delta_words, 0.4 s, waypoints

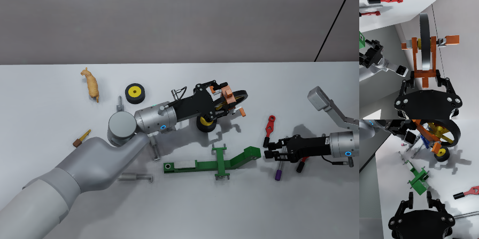R 224 937 378, -88 46 10, 36 54 76, 30. L 106 859 482, 91 14 39, -37 -19 91, 44. Camera 1052, 0 90 44, 100 0 0

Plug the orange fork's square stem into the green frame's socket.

R left 21 up 6 near 29 tipaway 15 ccw 16 tipright 13 open 1 L right 1 up 1 tipaway 0 close 44
